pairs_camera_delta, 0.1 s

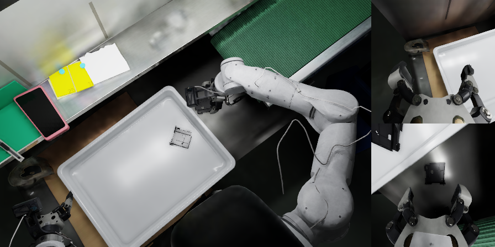R 91 -90 1277, -26 25 93, -14 -97 22, 101. L -423 240 1048, -29 -61 74, 93 -36 7, 120. Camera 1305, 0 -23 -97

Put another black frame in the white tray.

R: position x=+8 y=-1 z=+22 rotation rx=-0.4 ry=+0.2 rz=-0.1 grip=+1
